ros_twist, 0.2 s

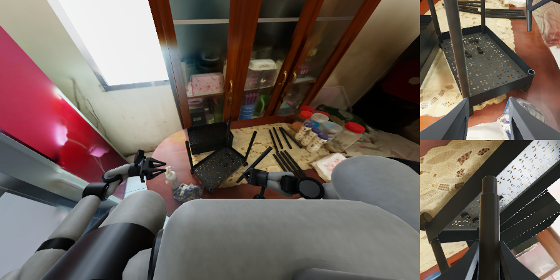R 342 -109 165, 54 44 -72, -7 87 48, 15. L 357 280 206, 27 -93 -25, -96 -28 1, 33. Base. Camera 65 60 691, 70 1 -72, 1 -100 0

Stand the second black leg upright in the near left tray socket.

right_twist: {linear: {x: -0.061, y: 0.126, z: 0.000}, angular: {x: -0.25, y: -0.22, z: 0.26}}
right_gripper: {position: 0.000}
left_twist: {linear: {x: 0.000, y: 0.000, z: 0.000}, angular: {x: 0.00, y: 0.00, z: 0.00}}
left_gripper: {position: 0.034}
cmd_vel: {linear: {x: 0.000, y: 0.000}, angular: {z: 0.00}}
